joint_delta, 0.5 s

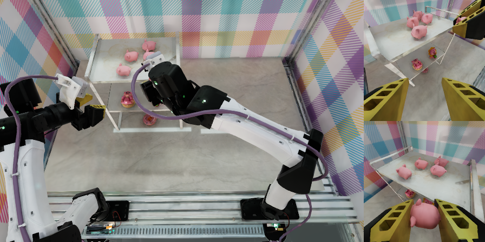R joints 60 99 104 -32 26 10, 320 88 356, 78 47 -43, 53 -85 3, 37. L joints 17 58 74 -63 46 37, 258 259 332, 67 -54 -51, -62 -78 1, 58. Camera -107 1 854, 50 1 -87, -1 -100 -1

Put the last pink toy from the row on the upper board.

R496687760372658616497 L500500500500500500501
